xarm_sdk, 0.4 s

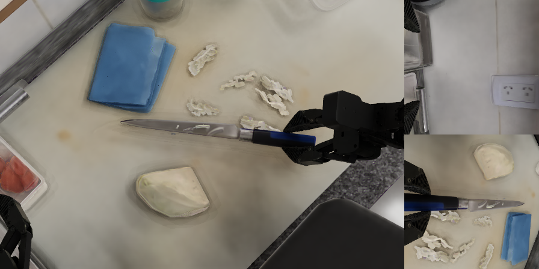R 227 -216 56, 49 41 -77, 64 -77 0, 26. L 487 232 195, 96 -13 -24, -13 -99 -1, 95. Camera 170 41 1065, 16 -15 -98, -69 -72 0
right.set_servo_cartesian([226.7, -216.4, 55.8, 179.8, -39.8, 39.9])
right.set_gripper_position(236)
left.set_servo_cartesian([487.3, 231.7, 195.1, -177.9, -75.9, -9.7])
left.set_gripper_position(850)

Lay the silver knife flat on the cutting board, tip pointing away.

right.set_servo_cartesian([226.8, -216.2, 59.7, 179.7, -39.9, 40.1])
right.set_gripper_position(0)
